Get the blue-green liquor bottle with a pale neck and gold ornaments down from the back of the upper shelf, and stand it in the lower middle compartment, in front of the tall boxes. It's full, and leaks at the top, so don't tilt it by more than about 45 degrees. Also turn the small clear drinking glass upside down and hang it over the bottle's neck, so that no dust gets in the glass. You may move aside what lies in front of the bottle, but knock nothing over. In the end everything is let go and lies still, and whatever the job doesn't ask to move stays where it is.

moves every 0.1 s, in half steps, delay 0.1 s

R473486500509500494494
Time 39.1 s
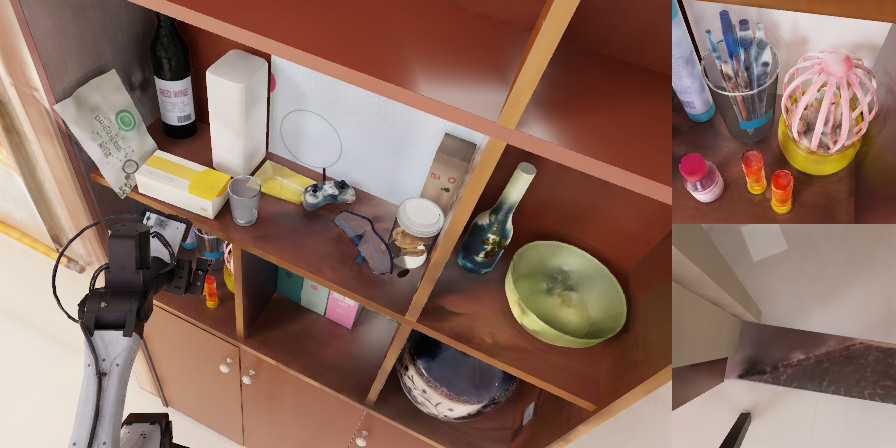C550 R698695324511588545597501475098 L454695387523555580596498473098

R449474500515502486494
R425452497527506477490
R414434494537510473492
R419438486541514474489
R425448487540516478492
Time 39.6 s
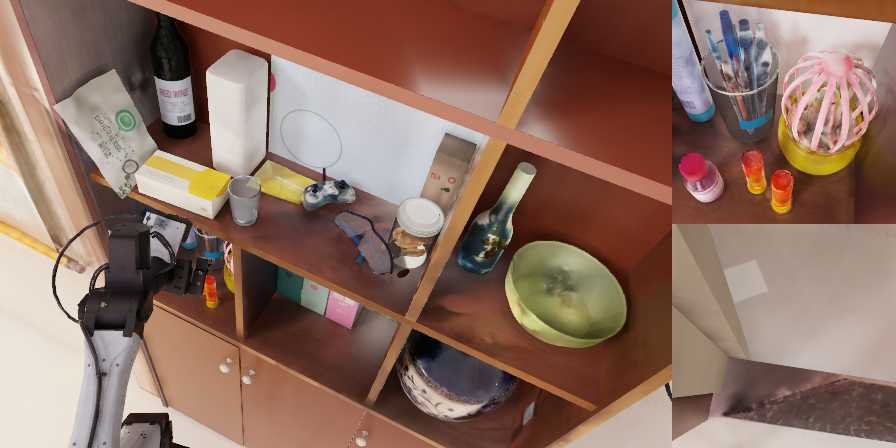C550 R687689325524578558596490474085 L454695387523555580596498473098

R435460487539518481490
R443464485539520482493
R454468480539522481490
R464470478539522481492
R476474477539524481489
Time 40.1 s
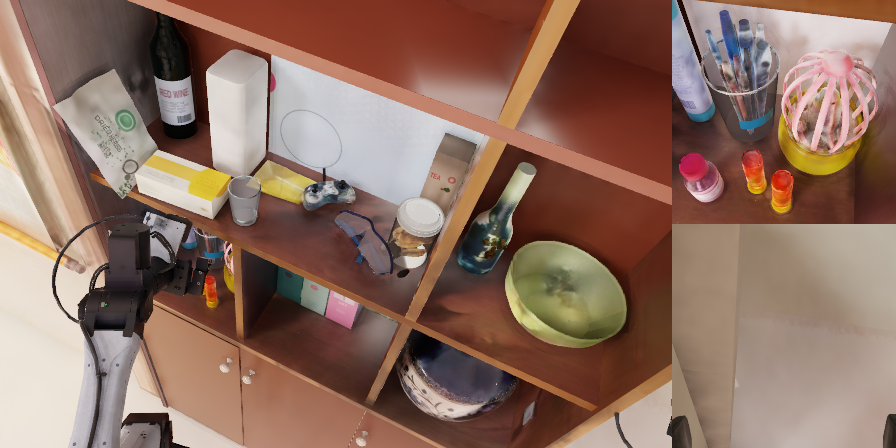C550 R672679323539551577592481466068 L454695387523555580596498473098

R484480477539524481492
R492486477538526479500
R500484473540528478500
R507482470542530478500
R511480467540530478500
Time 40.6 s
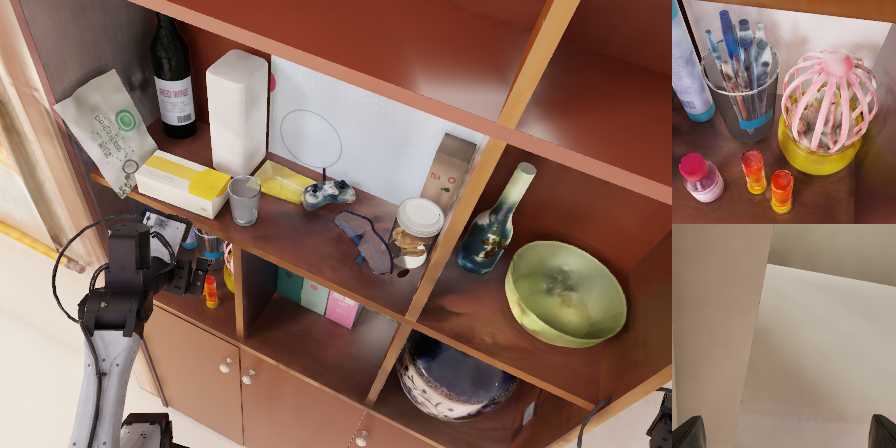C550 R664674323547518586587478457059 L454695387523555580596498473098

R510472463538530479500
R509466459535530475500
R511448450535530473500
R514438445530530472500
R510418446524528472500
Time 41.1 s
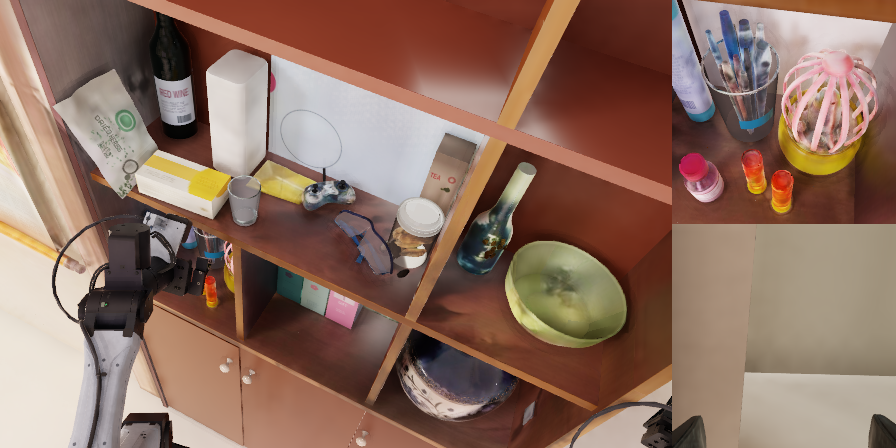C550 R661662318555478581581489442059 L454695387523555580596498473098

R501408454519522469500
R487400464516518465500
R472394476515514461500
R456388478513508458500
R447376467516506455500
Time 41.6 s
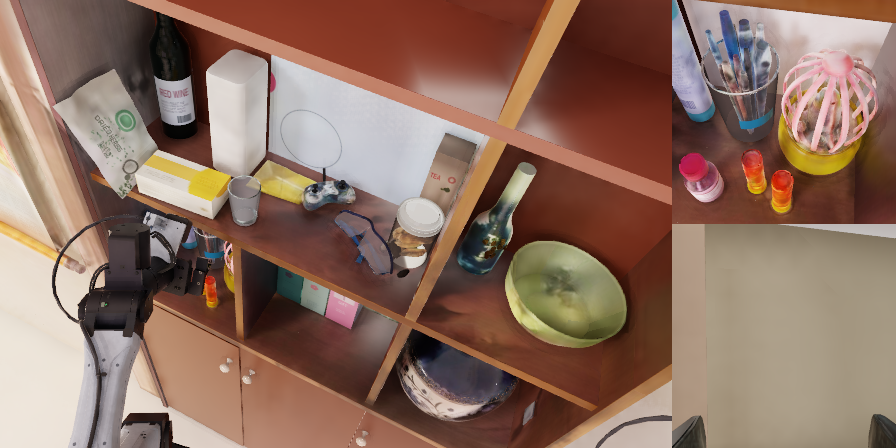C550 R660640308558450565575501434059 L454695387523555580596498473098

R439368453521502452500
R430370447525502449500
R421378445524500447500
R418384441526500446500
R418412450521500452500
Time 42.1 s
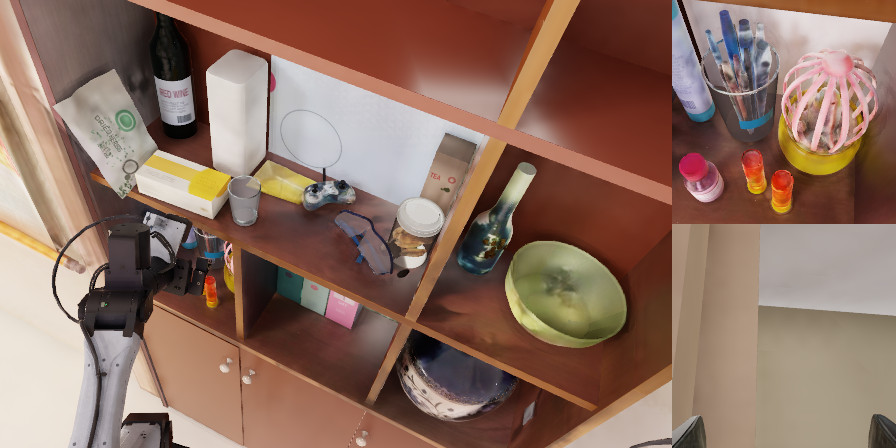C550 R646617301537428559582497444059 L454695387523555580596498473098

R422438457519500460500
R422456467517496467500
R451468477514500480500
R458480489504494489500
R449488500494488491500
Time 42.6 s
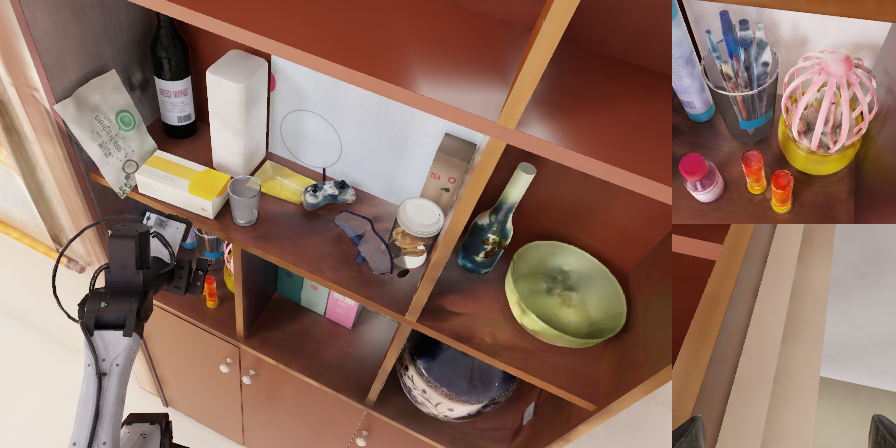C550 R629609296515417554584481448059 L454695387523555580596498473098

R432496510487482491500
R447498513488488493500
R452502522481488498500
R454502530476486504500
R443506536472484505500
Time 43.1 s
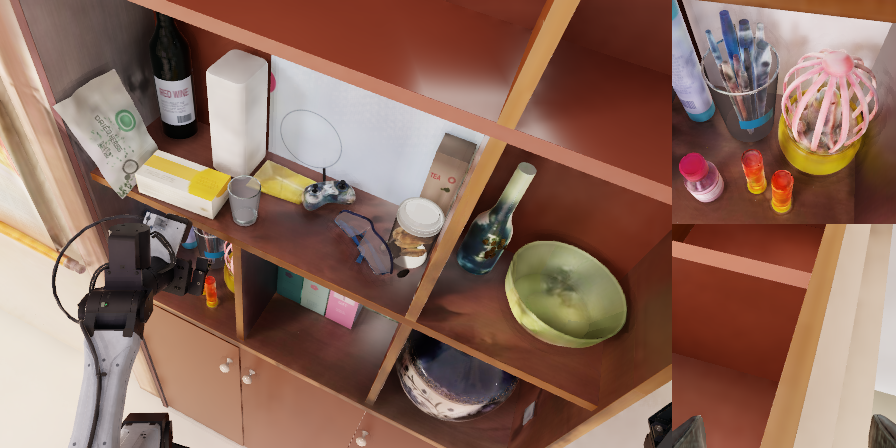C550 R615610298503421561585470457059 L454695387523555580596498473098

R456506529477486506500
R461504536476486512500
R463502544473486515500
R457504553469484518500
R473504543476488518500
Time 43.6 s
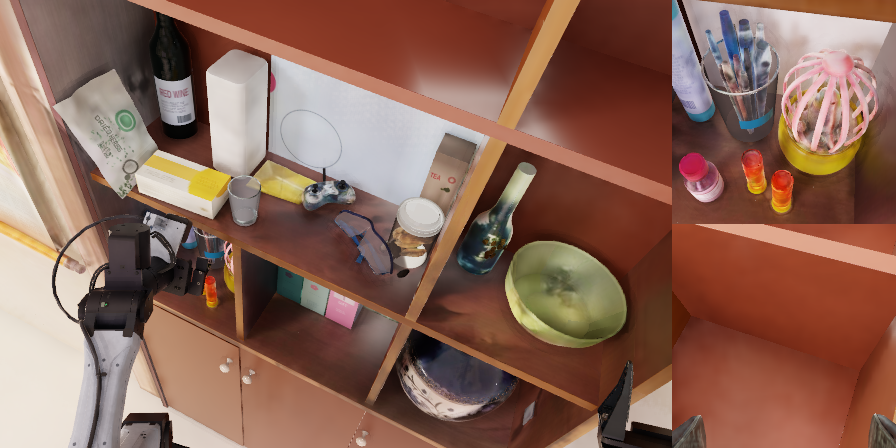C550 R600613306496432573587461468059 L454695387523555580596498473098

R486502553475490524500
R489500564474492527500
R493496574473492533500
R500496553479492534500
R503496555480492536500
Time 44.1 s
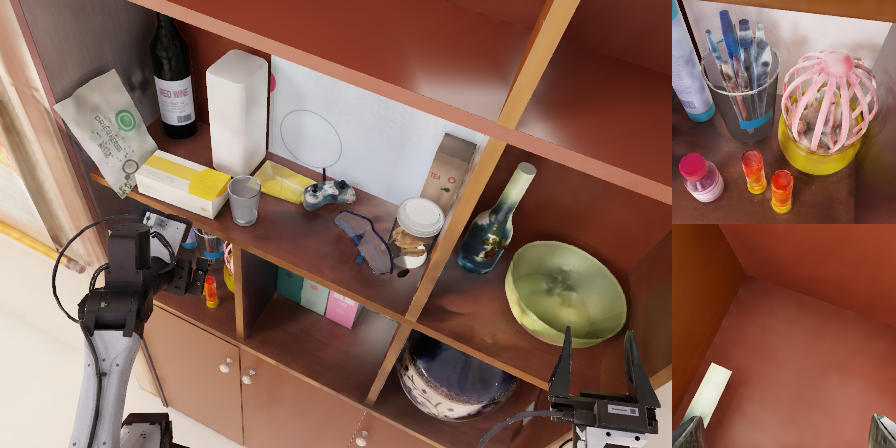C550 R590617319496446584588458478059 L454695387523555580596498473098

R503494563480494536500
R504494575479496540500
R506492552485496539500
R506492552485496543500
R504492561485498543500
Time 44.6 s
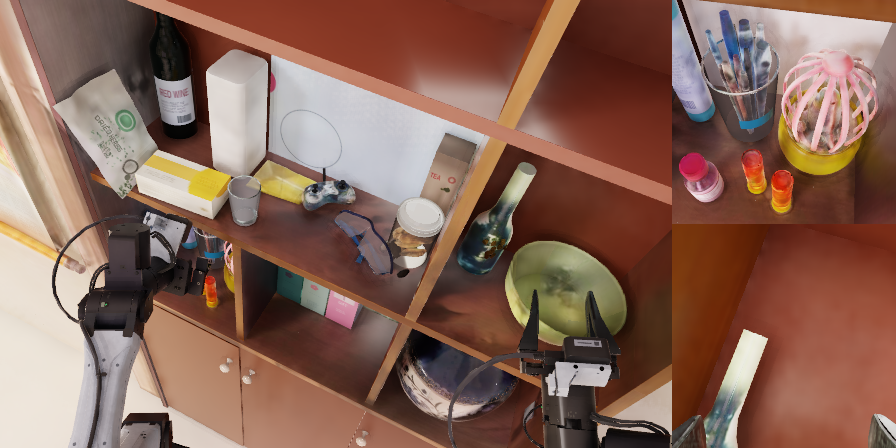C550 R585620333500460592591462483059 L454695387523555580596498473098

R503492573484500545500
R504492552489498540500
R505490548492498543500
R509484547493498541500
R508486550493500541500
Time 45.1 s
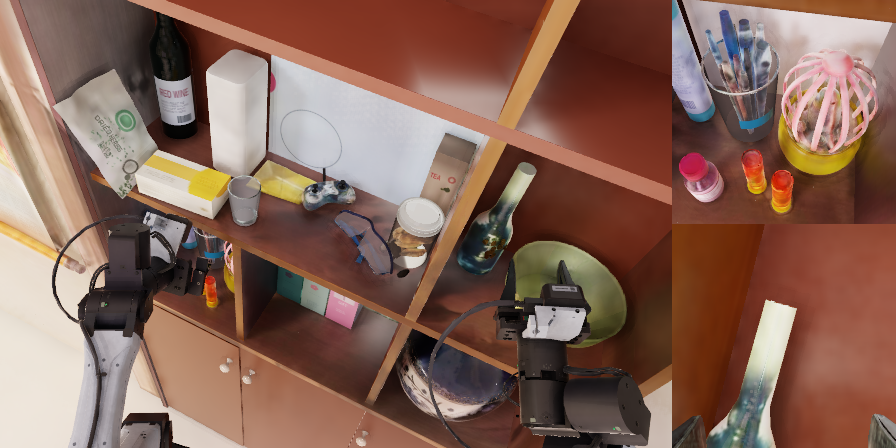C550 R582623347507473596595472486059 L454695387523555580596498473098

R504488542494500536500
R506486523499498531500
R510482518501500529500
R512480516502500524500
R510482518501500522500
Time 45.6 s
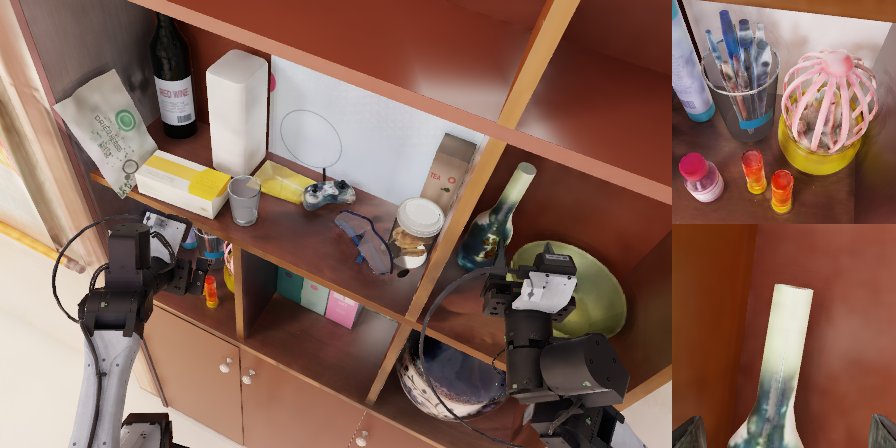C550 R581625355510480598598483487059 L454695387523555580596498473098

R506486517500500518500
R506486515500500518500
R505484513502500516500
R507484513502500516500
R507484511501500514500
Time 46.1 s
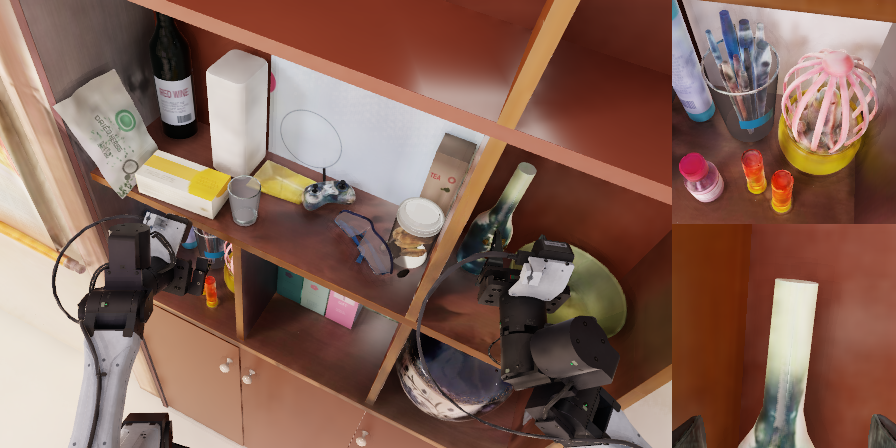C550 R581625359512483598598489486059 L454695387523555580596498473098

R507484504503500514500
R506482501505500511500
R508482498504500509500
R510482498504500509500
R510480498504500509500
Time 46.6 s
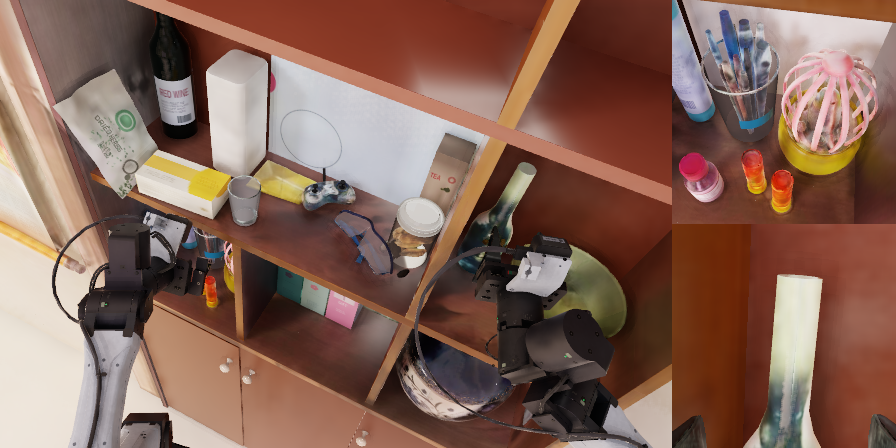C550 R580626361512485598599491486059 L454695387523555580596498473098

R510480498504500507500
R510480498504500507500
R510482498504500507500
R508484498504500507500
R508484498504500507500
R508484498503500505500
R508484498503500505500
R508484498503500505500
R508484498504500507500
R508484498504500507500
R508486498503500505500
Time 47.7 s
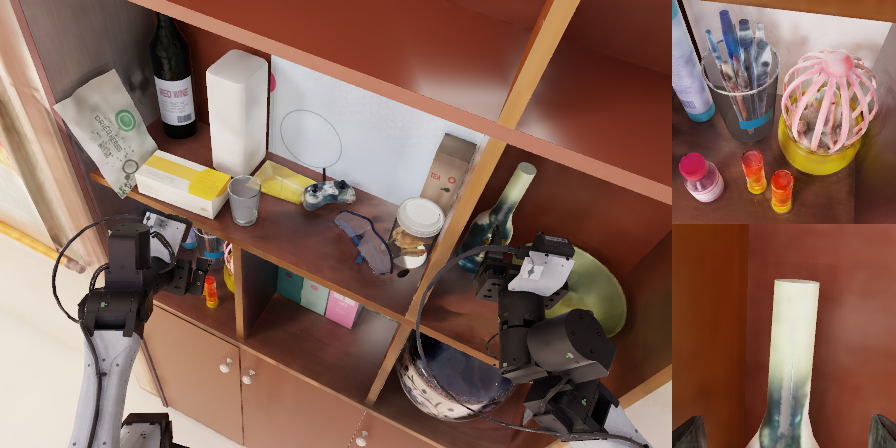C550 R581625360513484598599492486059 L454695387523555580596498473098

R508486498
R506486499
R506486499
R506486499
R506488499
R506488499
R506490499
R504490499
R504490499
R503490497
R504492499
R504492499
R506502515499500506500
R506512534496500509500
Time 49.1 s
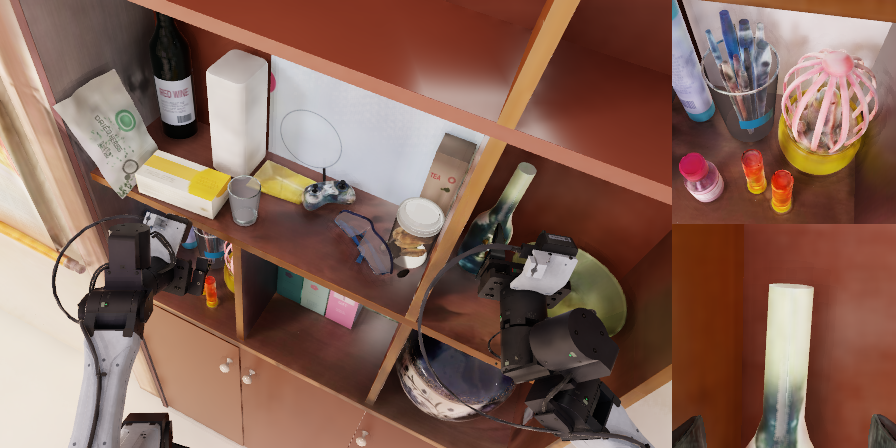C550 R581624361513484598599493485059 L454695387523555580596498473098

R508518558496500509500
R505520573496498511500
R504514579498496511500
R504506579500494510500
R504498569502494510500
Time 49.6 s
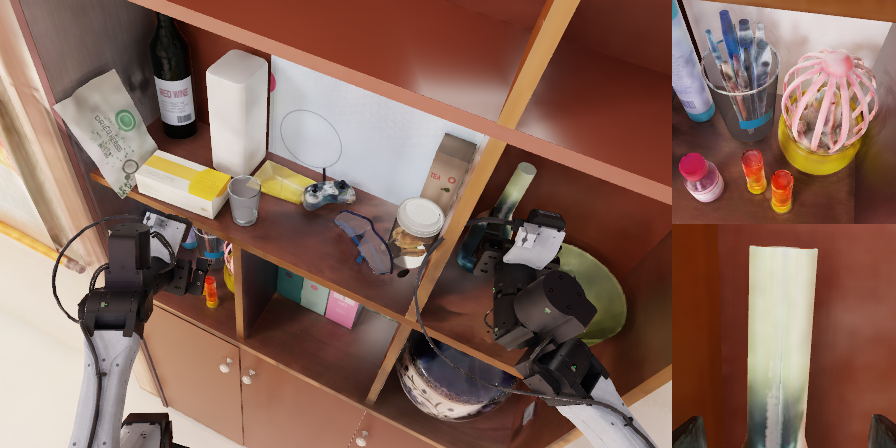C550 R584629375517489598598494482059 L454695387523555580596498473098

R502494561502494508500
R499492546504492507500
R498492533503492505500
R496494517503494503460
R495492505503496503460
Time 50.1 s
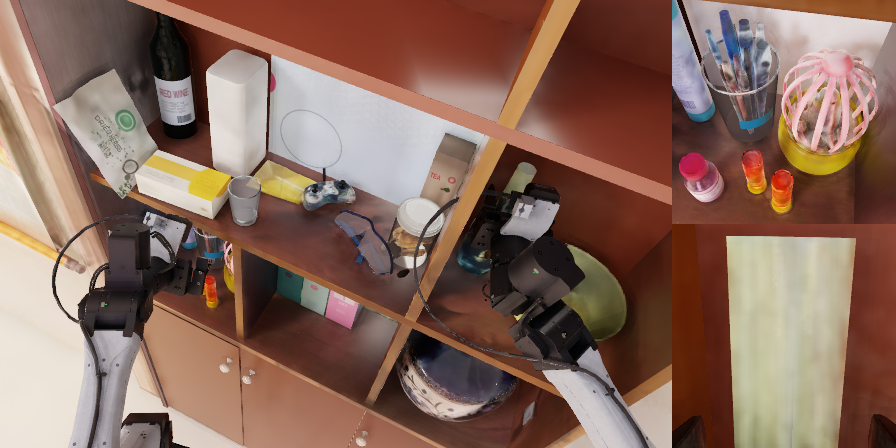C550 R586630386517489598598497483048 L454695387523555580596498473098

R496494501503496503464
R496494501502496501473
R496494501500496500474
R496494501500496500474
R509466486510496506490
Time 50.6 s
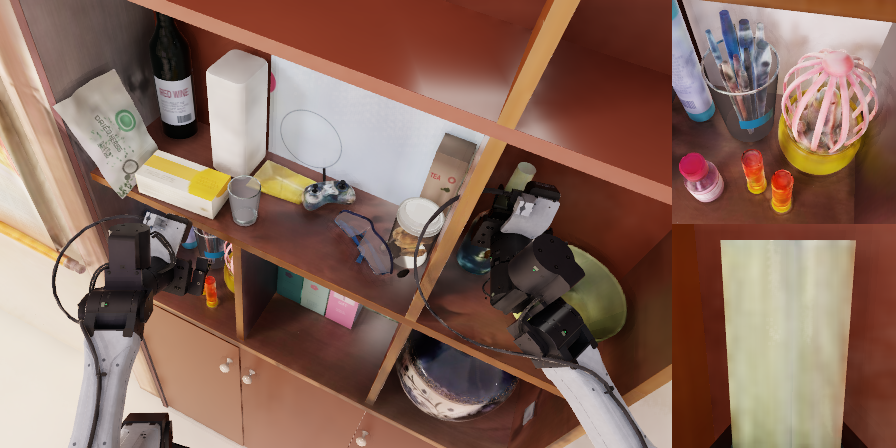C550 R586630387516490598599498483028 L454695387523555580596498473098

R520440471517498512490
R525430465520498516490
R530418460523498517490
R531410456527496520490
R532400451530496524490
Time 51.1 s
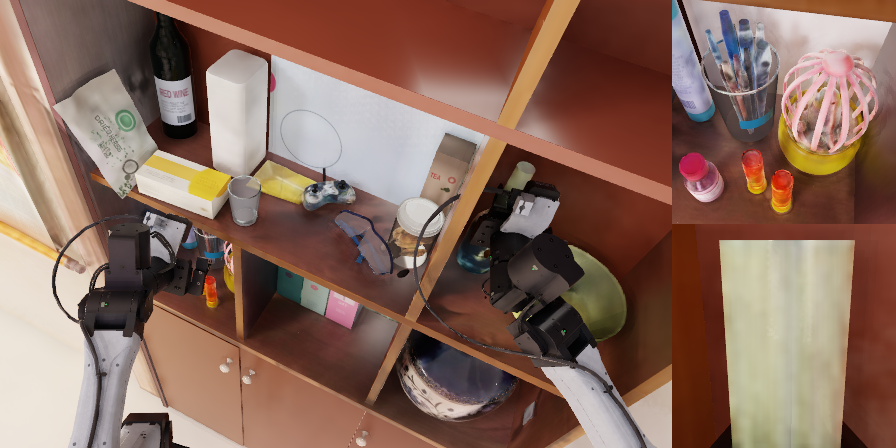C550 R586630387516489598599498483028 L454695387523555580596498473098

R533398447530496524490
R532398445530496524490
R532400445530496522490
R535406448525496521490
R534414451523496517490
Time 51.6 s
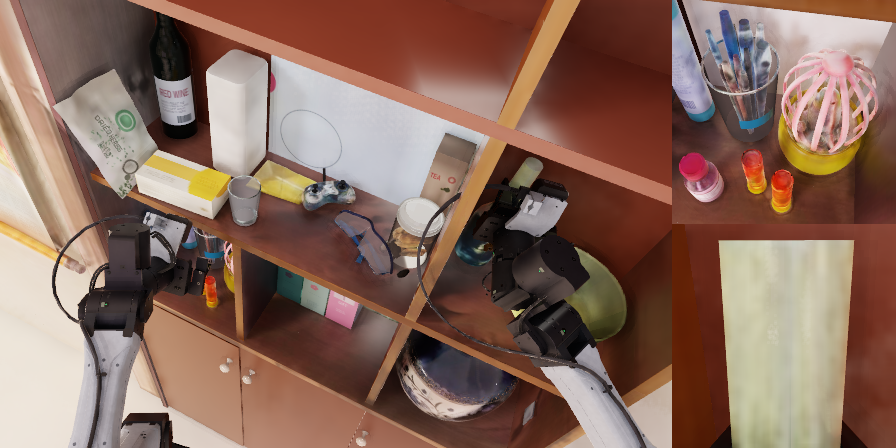C550 R586626386517484597599504484028 L454695387523555580596498473098

R534414451523496517490
R533414449523496517490
R533414449523496517490
R531414449523496517490
R533414449523496517490
R534414451523496517490
R534414451523496517490
R533414449523496517490
R533414449523496517490
R533414449523496517490
R533414449523496517490
R533414449523496517490
R532420453522496515490
R527434459517498512490
R521454466510498508490
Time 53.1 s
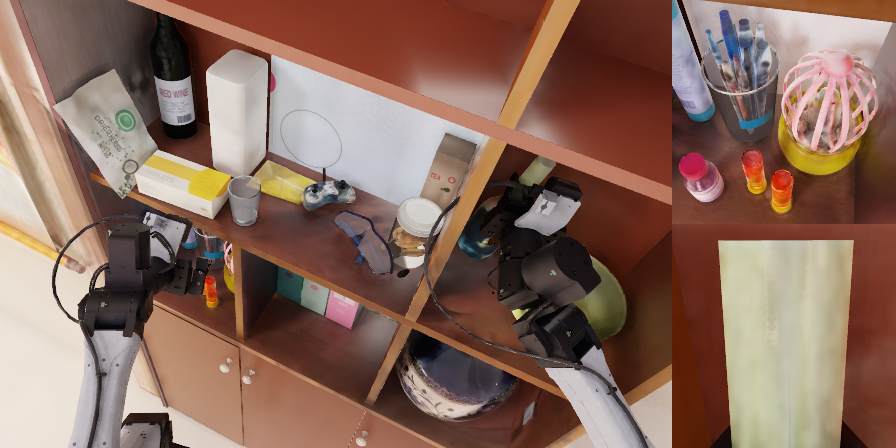C550 R588621384518480596598510484028 L454695387523555580596498473098

R518462471507498504490
R515456468511498504490
R510450463515498501490
R505436452520498497490
R499432445521498493490
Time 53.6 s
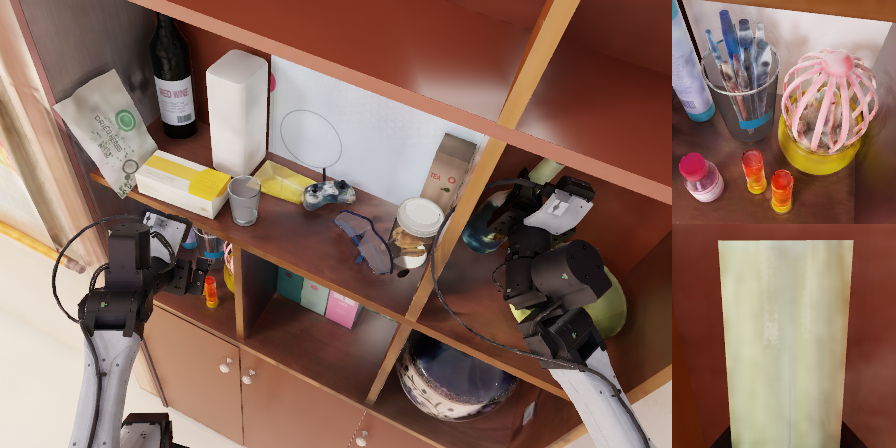C550 R589616382519475595598513484028 L454695387523555580596498473098

R491426428524498488490
R488422416525498486490
R482432408519498483490
R475446405513500478490
R473462420507500478490
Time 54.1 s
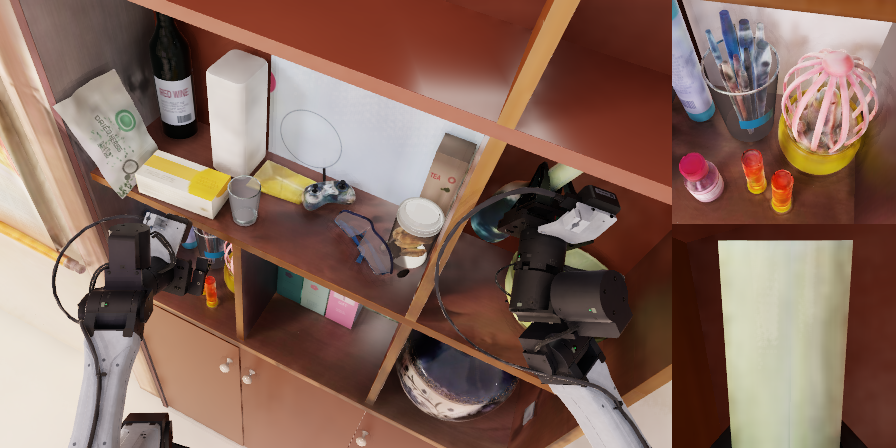C550 R587603370520459589598515485028 L454695387523555580596498473098

R464478426503498477490
R456488426498498476490
R447492422496496476490
R442500419494494475490
R444508419490492476490
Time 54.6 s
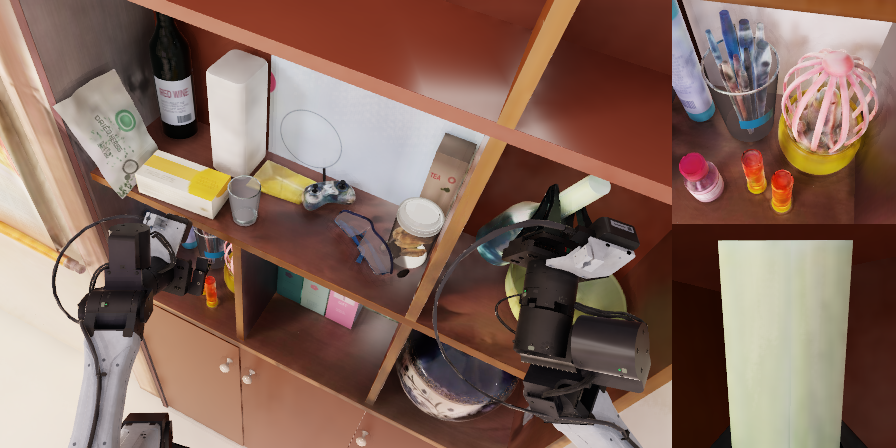C550 R583598355520457588598513484028 L454695387523555580596498473098

R444514419488492474490
R456508447494494475490
R450518454490492476490
R439530453488490474490
R426540441484486477490
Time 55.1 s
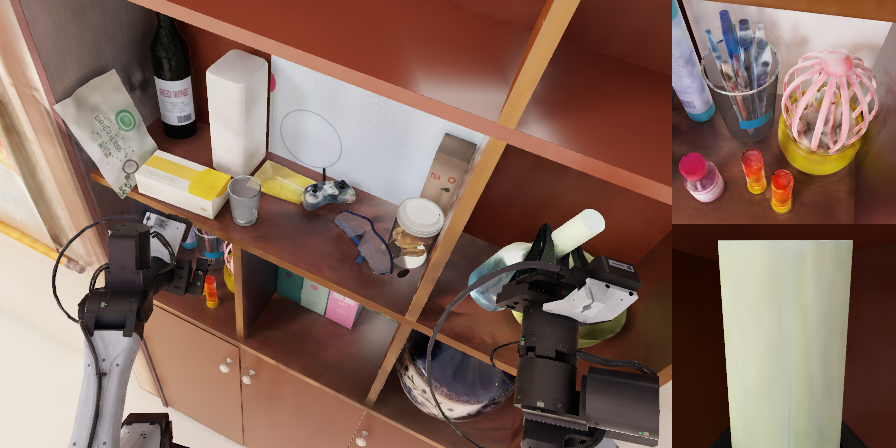C550 R577601340518468593598509484028 L454695387523555580596498473098

R416552450484486477490
R415560465484488477490
R412568476486488477490
R421550486494488477490
R414554494499486480490
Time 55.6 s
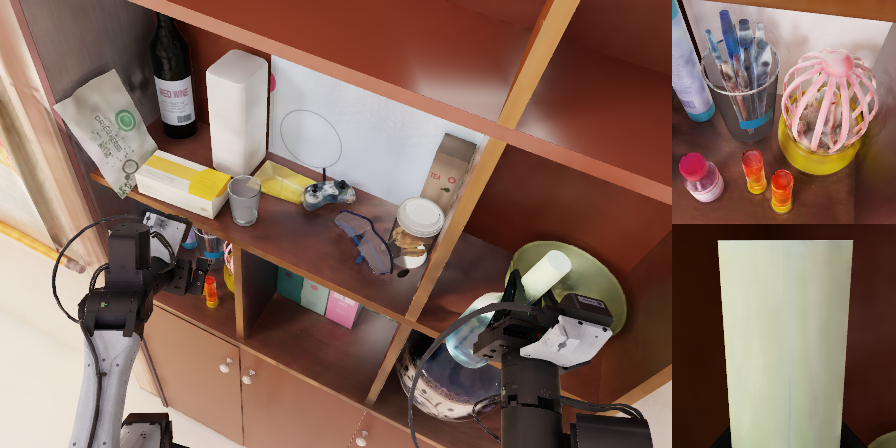C550 R569612330514484598599506487028 L454695387523555580596498473098

R409558499503486485490
R396572502503484485490
R409554499506484484490
R404558504508482484490
R399568510508482484490
